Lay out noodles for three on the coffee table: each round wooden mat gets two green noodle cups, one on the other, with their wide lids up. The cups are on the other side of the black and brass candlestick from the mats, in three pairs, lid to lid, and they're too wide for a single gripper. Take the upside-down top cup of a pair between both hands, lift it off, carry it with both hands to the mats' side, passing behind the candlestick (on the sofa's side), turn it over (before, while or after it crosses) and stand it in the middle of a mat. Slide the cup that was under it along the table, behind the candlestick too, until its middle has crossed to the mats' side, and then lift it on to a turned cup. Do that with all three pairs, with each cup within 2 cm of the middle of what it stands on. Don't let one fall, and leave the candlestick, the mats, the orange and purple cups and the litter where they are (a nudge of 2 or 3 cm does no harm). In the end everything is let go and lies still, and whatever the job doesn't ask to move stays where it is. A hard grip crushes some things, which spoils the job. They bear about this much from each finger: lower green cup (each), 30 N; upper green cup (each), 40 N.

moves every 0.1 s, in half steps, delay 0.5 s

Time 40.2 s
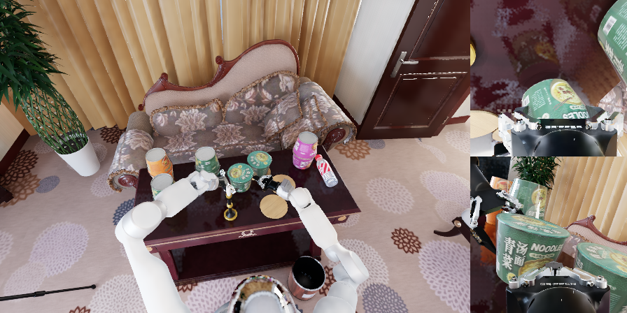C547 R513755462422518560555475579000e604755333 L493757453553566553452471583096e417670340

R557458571502502508500e468464542 L618440582511508481500
R551490563502500506500 L613470572509508484500
R543508554502500506500 L603486561509506486500
R518532533 L580508540507506488500
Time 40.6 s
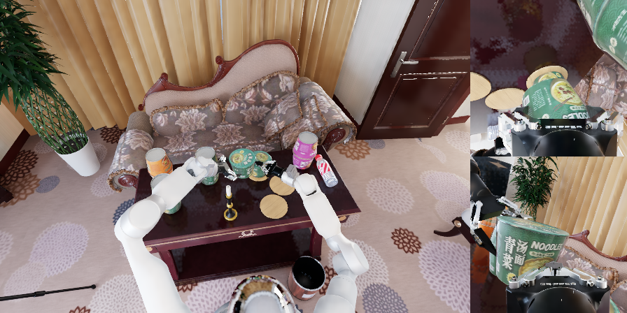C547 R519733470421512561556473578000e602747340 L499736462560558555451472583096e422669342

R501548516498498502500 L563524523506504490500
R480546501 L542522506504504494500
R470538491500494500500 L532514496502504496500
R467522486500492500500 L528496493502504496500
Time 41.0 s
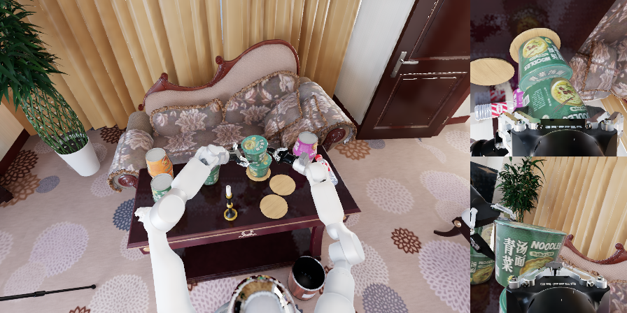C547 R535729485424507565561474574000e598741346 L516732478566550556451472583097e437678351

R467516486498492500500 L528490493502504496500
R467508486500492500500 L528484493502506496500
R467506486500492500500 L528484493502506496500
R465504486500492500500 L528484493502504496500
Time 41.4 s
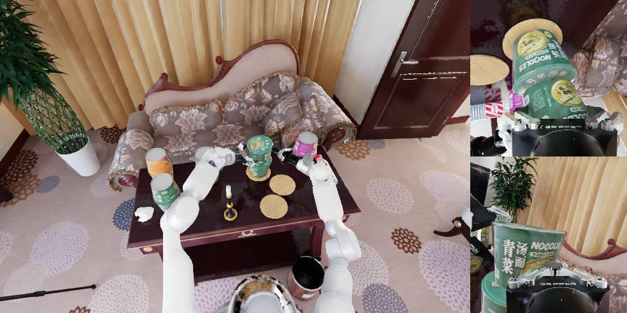C547 R539736489426506567563475573000e596739348 L520740481567547557450473582097e445687354

R465506486500492500500 L528486493
R467504486500492500500 L528484493
R465504486500492500500 L528484493
R465504486500492500500 L528484491
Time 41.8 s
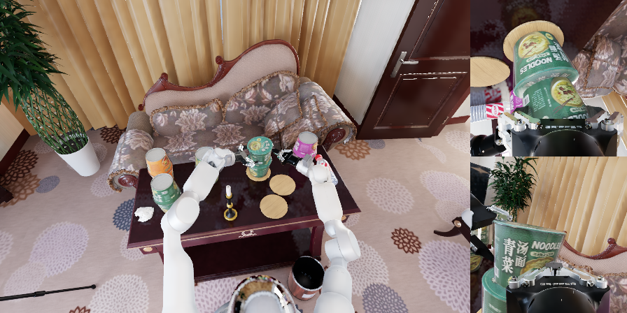C547 R539737489426506567563475573000e596740348 L520740481568547556450473583097e445687354

R465508486500492500500 L526482493504506498500
R465512486500492500500 L526480491506508500500
R465518484500492500500 L526488493506508500500
R467524484500492500500 L528498491504506498500
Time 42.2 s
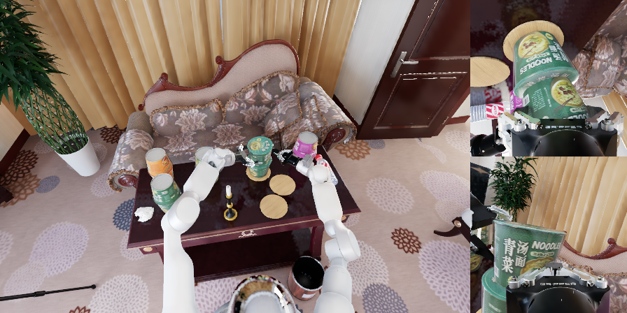C547 R539737489426506567563475573000e596740348 L521740481568547556450473582097e445687354

R478520491498492500500 L518498493
R488514495498492500500 L508494494
R496506498500494500500 L498490496502504498514
R506504502 L492492496500502498506e482510499
R520500505 L476492491500500498505e464502494
R534496510500500498500 L465492484
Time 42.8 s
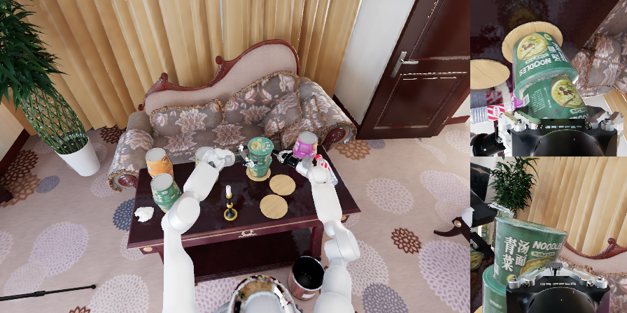C547 R540740489425507566563475574000e595740348 L521741481568547556452471583097e445688354

R538480498502498494500 L449482481494492494500
R539466484502498492500 L439466483489486489500
R538446470505496488500 L419444486483474483500
R530434459505494484500 L406432491481464479500
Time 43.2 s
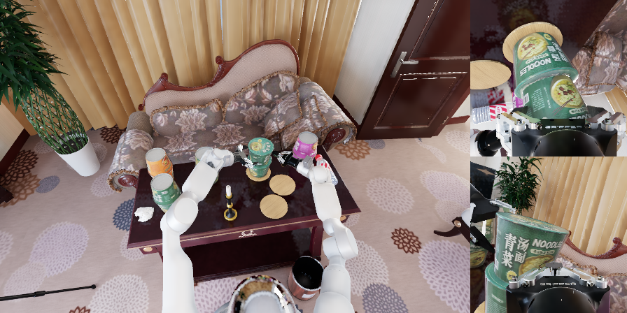C547 R540741489423507564560475576000e594738350 L519740480570546555453471583102e441688354

R510432454505492482500 L402430491483462477500
R494430452507490482500 L402438491483460475500
R466440452507490482500 L398452493481460475500
R450450455507490482500 L396458493481460475500
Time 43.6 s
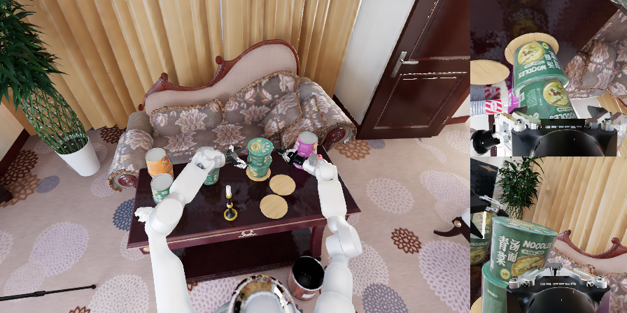C547 R548735487423510563558471576000e598734349 L504735478566545560441482579102e428683349

R424464456507488482500 L390468493481458475500
R412472460505488482500 L388474490481458475500
R398482461505488480500 L387480486481458475500e456486458
R390484460507486480500 L383480484479458477500e464482460
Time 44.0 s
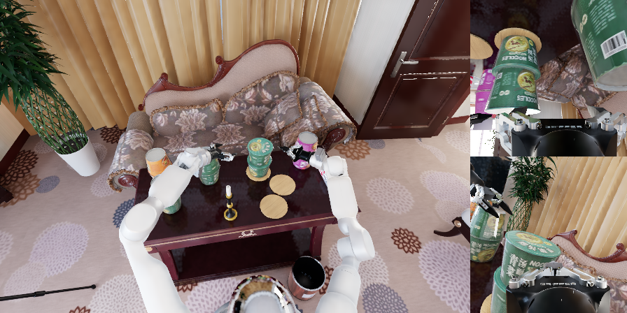C547 R548723478421518559550463578000e606731346 L482723478553544572419504558102e412678340

R380492458507486482500e467502520 L377486480477458479500
R378496458505488482500e461502522 L375486478477458477500
R370496455507486482500 L375486472477458475500
R372498456509484480500 L373486468477458475500
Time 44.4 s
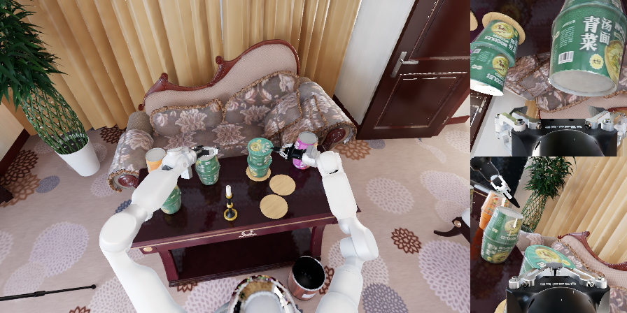C547 R532718471420527554538454580000e606730346 L458718477538546580408527527102e401677331

R368504453509484480500 L370488461475460475500e482480467
R368506453509486478500 L368490457473460475500e487478473
R366510451509484478500 L364500451473462475500
R364510449511484479500 L369508445473462473500
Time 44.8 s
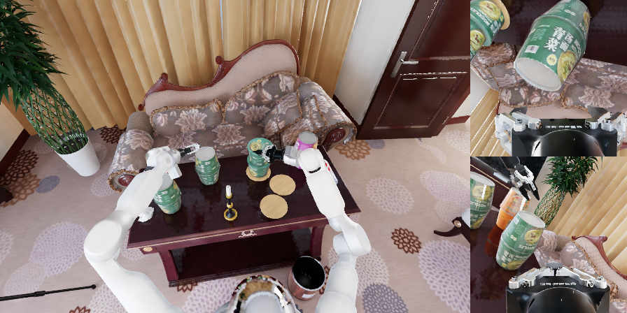C547 R508718463420536548525447581000e600729351 L433717472522556580411545492102e395674324

R368518449513484477500 L379522438471464471500
R367520445515482477500 L393526435469468470500
R371526445515482479500 L408542427470470468500
R373534446515482481500 L420552426470472466500
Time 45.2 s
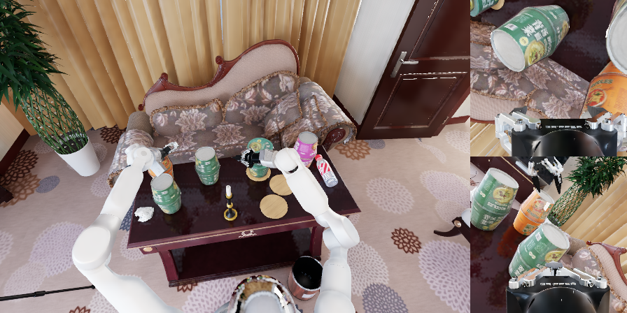C547 R482719454421545542508440579000e589725356 L408717463513568572428556460102e391673319

R390542450515484483500 L452558427470478466500
R404544453515484487500 L475554437471482471500
R430540464512488491500 L494544452477488477500
R447534471510490493500 L502536464483492481500
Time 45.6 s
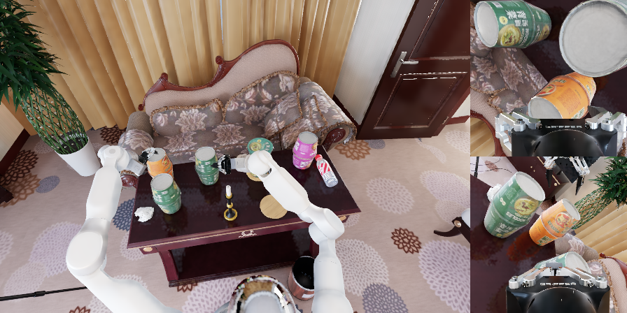C547 R455723443425554538489432573000e576721361 L388724449515580558453557433102e389675316

R473520485504494496500 L501518480493496490500
R490510494 L496506494
hold
hold
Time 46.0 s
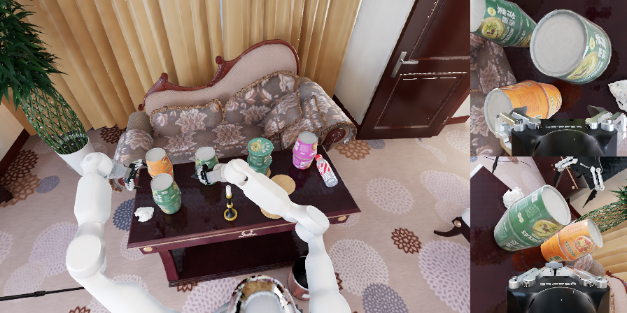C547 R435732434427557536474427563000e565720363 L383735435528586542475549416102e387679316

hold
R488514491506496498500 L518512491494500494500
R475526485514492497500 L535524482489500487500
R461538476518490495500 L545534476485500483500
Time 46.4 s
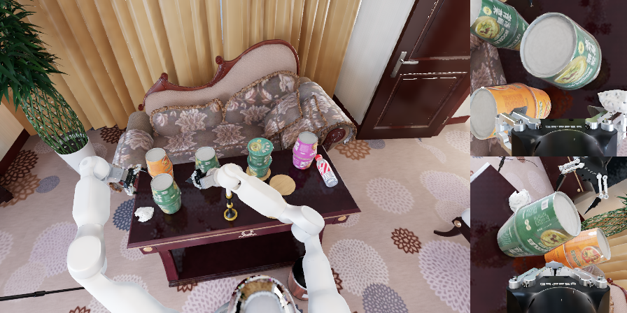C547 R432734433427558536472426561000e562720363 L382737433530586541478548415102e387680316

R453538472518488495500 L549534474485500481500
R455524478510492499500e484492501 L545520484491500490500
R461510488e480482503 L538508492
R470498495 L536498500500502502491
R474494493 L534496500500502502491e500476492
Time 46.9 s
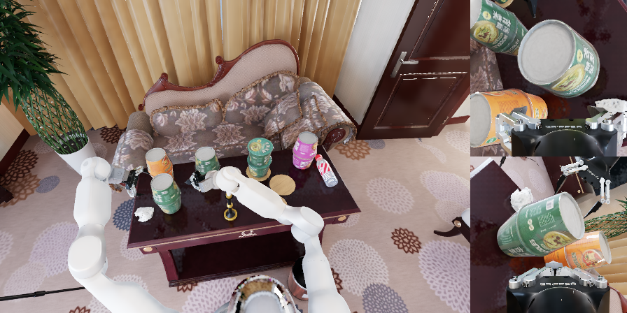C547 R429737431426556538468422554000e561721363 L388741430536586536482544412102e387682316

R479496489 L530496502500500500493e504474496
R477494485 L536496502
R477480485 L538484502
R479468483502496504500e496468506 L538470502498506500500
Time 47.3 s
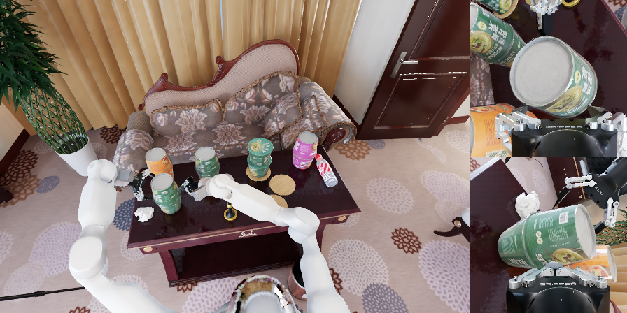C547 R421741428425555538466420549000e558721363 L396743428540586532484541410100e386682316

R479452481502494506500e500460506 L536456504496506500500
R481440483504494504500 L538448508496506498500
R479452481504494504500 L536464508498506496500
R479470481502496504500 L532482508500506496500e512484509
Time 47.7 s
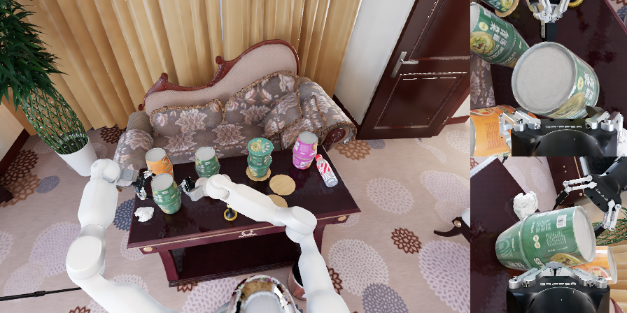C547 R420741429427556539466421550000e556719363 L397743428538586533486541410096e387679315

R477480479502496504500 L532492506502506496500e508486504
R477480477502494504500 L530494505
R477480477502494504500 L530494503
R477480477502494504500 L530494503
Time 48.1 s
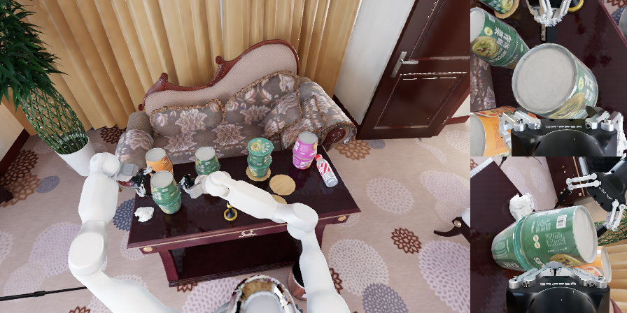C547 R420735429427556539466420550000e557714364 L397736428536588530485537408096e389676317

R477480477502494504500 L530494503
R477480479502494504500 L530494503
R493466482500492506500 L542476508504508498500
R509450484500490506500 L551458513510512499500
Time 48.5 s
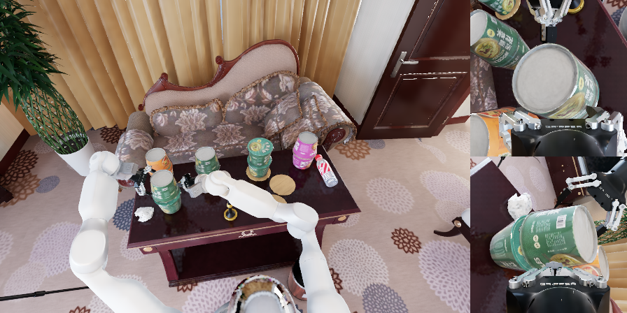C547 R420735429427556539467420551000e557714364 L397736428537588530485537408096e390674317

R534440494496490508500 L577440520518520499500
R548442498494490510500 L595434523522526499500
R572452510491490512500 L621436526528532501500
R587460512489490511500e574494494 L639442527532536504500e506468490
R601474519487492513500e579502488 L655452520534542506500e508472492
R603480519489492513500 L659464516532542508500
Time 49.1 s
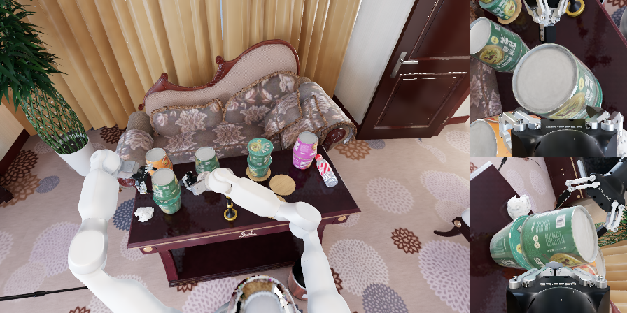C547 R425730429425555536467421551000e562713364 L402730430537587533480542411096e390672316

R607490523489494515500 L664478508532544510500
R607494525489496517500 L666488506531546512500
R609500527489498517500 L668500498527546513500
R609502527489500517500 L668512496525546513500
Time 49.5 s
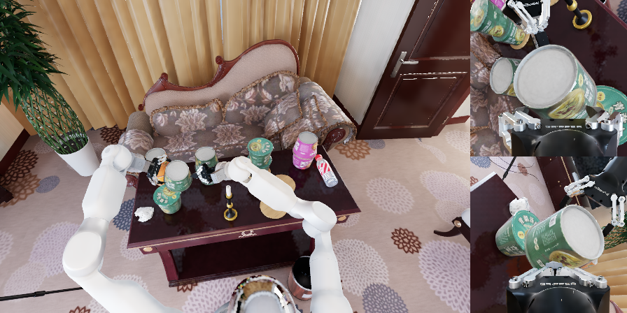C547 R447724434419552526470423557000e577713362 L426719437542579544458560431096e390668314

R611504526491502520500e552542469 L665524490525546515500e524508537
R611504524491504520500e548544468 L663530486525546517500
R611504520491504522500 L661536482525546519500
R613504518493504520500 L657540478523544519500
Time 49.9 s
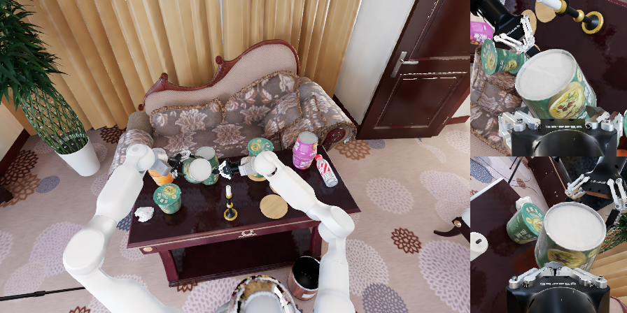C547 R468726440414547521475426562000e590717358 L449715441546574549439567457096e393666316

R616506512493506520500 L654548472523544521500
R616504510493506520500 L650550471525542523500
R616508508493506518500 L648556469525542525500
R618508508493508516500 L644560471525540525500e574482546
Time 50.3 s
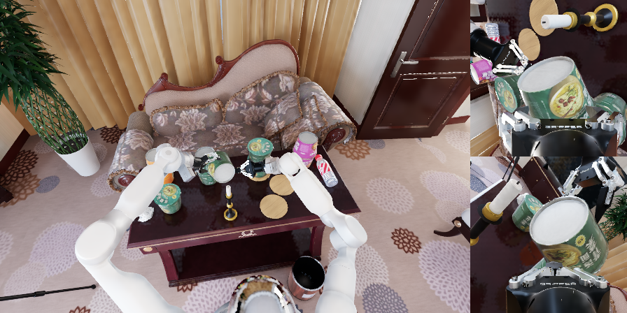C547 R493732445411540520484429568000e601724351 L477718442550570550423563491096e398667323

R616512508493510512500 L637564475527538527500e582476544
R612512510494510510500e523514475 L629566478528536531500
R603514515496512508500e515512483 L620566494532532532500
R601516525496514506500 L616570508533530530500
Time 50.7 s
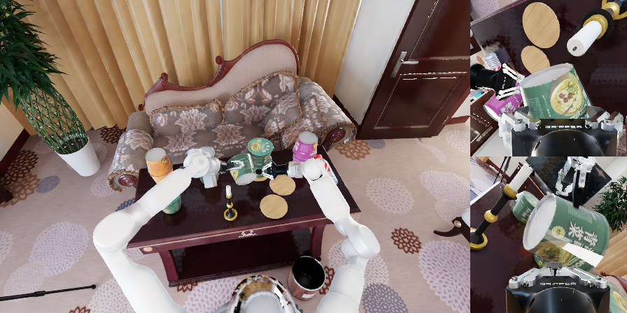C547 R518738447408532523494433574000e610729344 L504724440552569550415547525096e409666332

R590524535494516504500 L605574527535528528500
R582528546494518502500 L596570547537528526500
R566532549496518498500 L581572554535524524500
R550538549496516496500 L569570558533522522500e576572538
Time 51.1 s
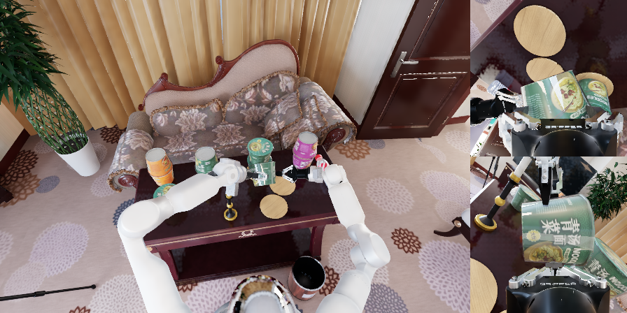C547 R546745451410530530505438578000e616731338 L532737439549568555418515555096e427665342

R524544537498510498500 L550564547523516513500e549578530
R509546524498506500500 L538558532514510505500
R492538510 L525536513508506500500
R482530499 L518526501
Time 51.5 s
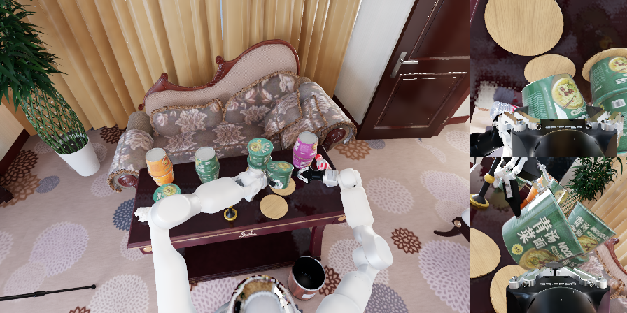C547 R564753459415533541515441580000e616731338 L548749447548563561428487569096e442670349

R476514497 L512508497e492530506
R476506497 L514500497e490524503
R476498497 L514490497
R476496497 L514490497
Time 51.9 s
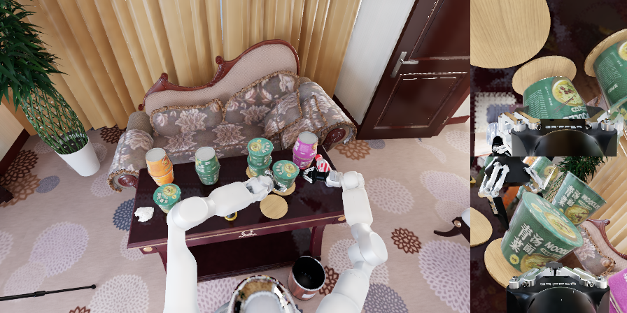C547 R571762465419535547521443579000e614731340 L553762454548559565435473571096e451682354

R476496497 L514490497
R476496497 L514490497
R476496497 L514490497
R476496497 L514490497
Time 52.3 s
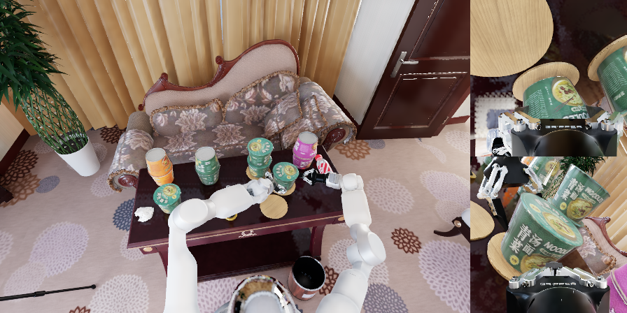C547 R571764465419535547521443579000e613732341 L553764454547559565436473572096e451686355

R476506497 L514500497
R476516497 L512508497
R482512499 L506508496
R490504501 L500502496e480528501
R498498502 L498498496502504498507e474532501
R504496504 L496502496500502496507
R514496509 L490500492498502498505
R519496513500502498500 L483500485
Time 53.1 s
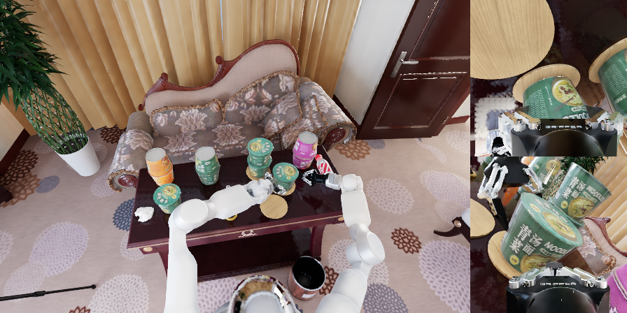C547 R571766465419535547521443579000e612732341 L553766455548559565435473571096e450688355

R521490513 L475488477496494500500e458506494
R519486511502504496500 L471474473494488498500e452506492
R519478513502506496500 L464452464489482489500
R519472511502506494500 L450440459483476487500
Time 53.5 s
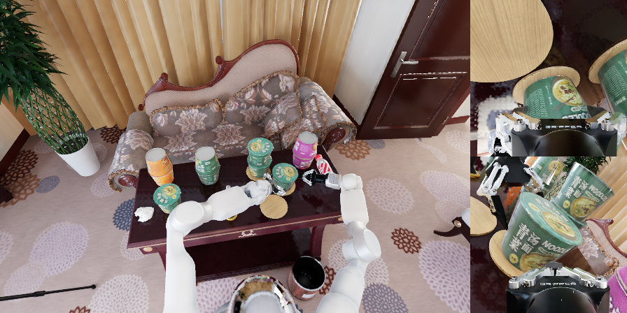C547 R572767465418535545519443580000e609730344 L552766454549558565436474572102e445691355

R517466511502508494500 L431414469479468483500
R511460513504508494500 L425404472477464479500
R504464508504506494500 L411402482477464477500
R498468506504504494500 L407406485477464477500e438444461
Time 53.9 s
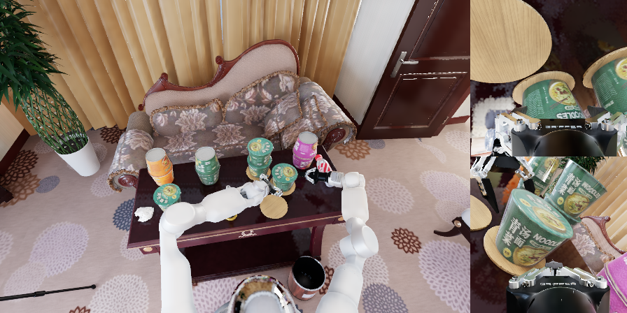C547 R576764468420536548520442579000e608728345 L545763449545561565429480568102e437691353

R496468504504504494500 L396414493477464475500e438442455
R494470504504504494500 L390420496479466475500
R490472501504502494500 L376442496477464473500
R488474501504502496500 L376450492479466471500
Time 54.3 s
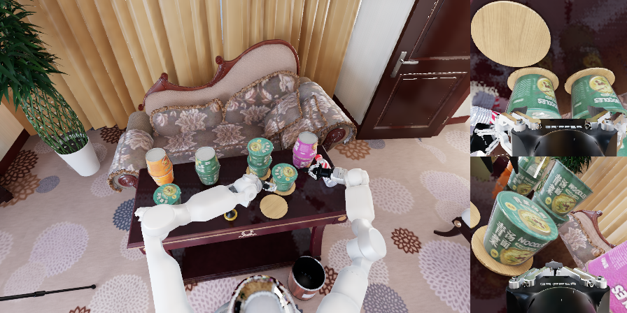C547 R579756471425538554523439576000e614726342 L526744443537567564411505546102e422684347

R484474499504502496500 L373462484481466471500e423486434
R482478497 L371470478481466471500e424488426
R478482495502500496500 L371482472481466471500
R478484495502500494500 L369490467482466469500
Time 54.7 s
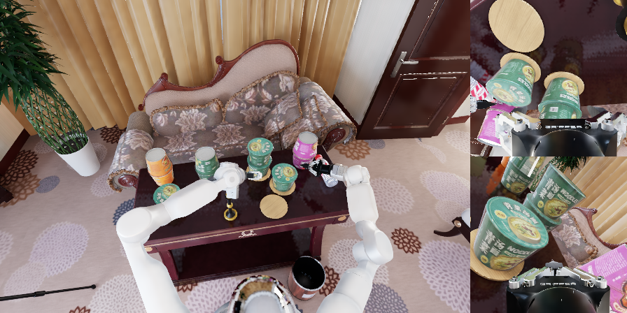C547 R578751472427539557523436574000e617725339 L507731442534571562406526523102e410678338

R474486491504500494500 L372496464484468469500
R472490491 L374494464484466469500
R471496489502498496500 L376500460484466469500e446518413
R471498489 L376500460484466469500e452518412
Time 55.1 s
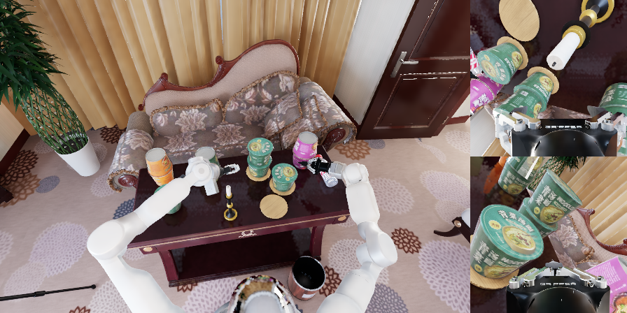C547 R575746472429539558523434572000e620725337 L481725438535572560412547495102e395678325

R469498486502498496500 L374508458484466469500
R469500486 L372512456484464469500
R465502484502498496500 L374516456484464469500
R465502484502498494500 L376516456484464467500
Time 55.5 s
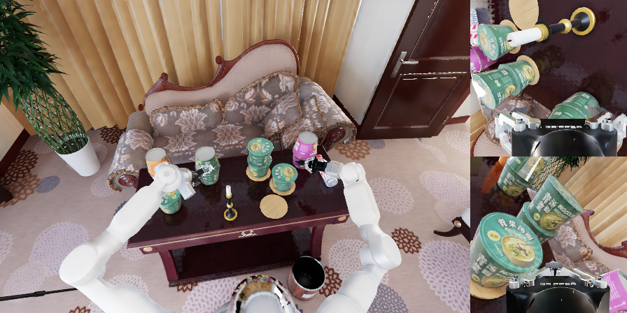C547 R571744470430540559521432570000e622725335 L455725430538571559430563468102e382684308

R465504482e502514492 L376522458484462467500
R465502484500498496500e500514494 L376526460484460467500
R463500484502498496500 L388536464482462467500
R459498484 L392542467482462467500
